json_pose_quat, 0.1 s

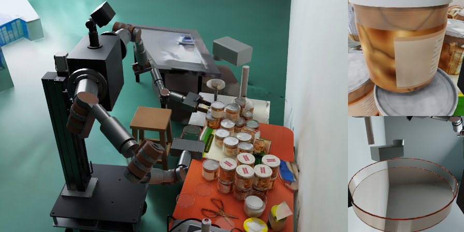R 436 -200 281, 9 99 -7, -100 9 2, 70. L 508 302 126, 96 -23 -18, -23 -97 0, 72. Camera 493 -1562 1330, -8 82 -56, 99 10 0
{"right": {"position": [0.436, -0.200, 0.281], "rotation": [0.499, -0.489, 0.543, 0.465], "gripper": 0.070}, "left": {"position": [0.508, 0.302, 0.126], "rotation": [0.075, 0.761, -0.090, 0.638], "gripper": 0.072}}

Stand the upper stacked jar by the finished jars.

{"right": {"rotation": [0.500, -0.489, 0.543, 0.465], "gripper": 0.068}, "left": {"position": [0.521, 0.295, 0.116], "rotation": [0.066, 0.762, -0.080, 0.639]}}
